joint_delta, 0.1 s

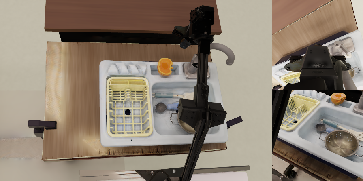R joints -10 39 -48 3 99 18, 438 -74 157, 0 2 -100, -48 -87 -2, 0. Camera 10 248 917, 34 -19 -92, -11 -98 16

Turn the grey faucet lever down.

R453490509500503462500
